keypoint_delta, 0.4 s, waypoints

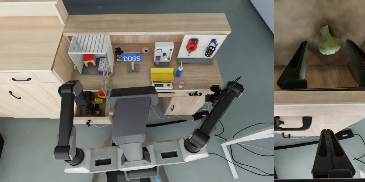R 523 1038 498, 0 70 71, 100 0 0, 0. L -325 1108 393, 16 98 6, 95 -17 27, 57. Camera 997, -1 89 46, 100 2 0

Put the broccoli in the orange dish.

L502505501445509484553490514
